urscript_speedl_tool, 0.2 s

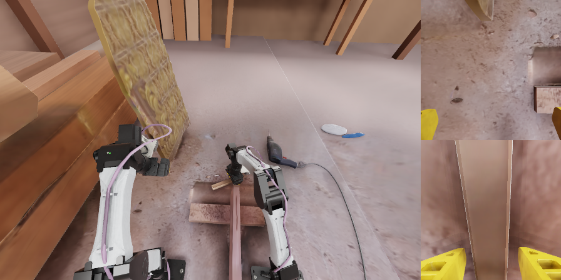R 141 824 475, -1 100 -1, 38 0 -92, 43. L -218 525 350, 1 89 46, 100 1 -4, 94. Camera 842, 1 72 69, 100 -1 0

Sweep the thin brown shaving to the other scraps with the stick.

speedl(in_tool([-0.002, 0.003, -0.072, 0.00, 0.00, 0.00]), a=5) # right
rq_move(137) # right
speedl(in_tool([0.000, 0.000, 0.000, 0.00, 0.00, 0.00]), a=5) # left
rq_move(0) # left
